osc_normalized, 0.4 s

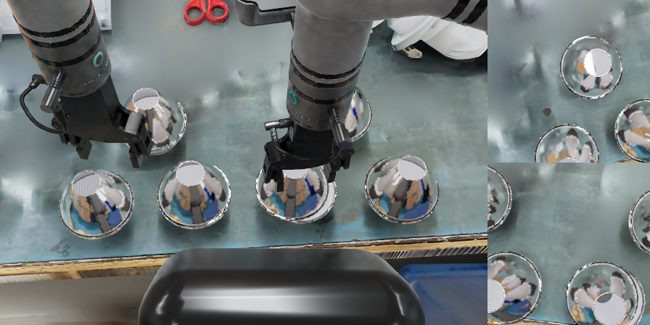R 298 -60 146, 0 1 -100, 19 -98 0, 52. L 310 147 182, 0 0 -100, -19 -98 0, 53. Camera -8 3 731, 48 0 -88, 0 -100 -1

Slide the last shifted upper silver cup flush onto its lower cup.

[0.032, 0.010, -0.013, 0.000, 0.000, 0.000, -0.65, -0.001, 0.002, 0.000, -0.002, 0.000, -0.003, -0.63]
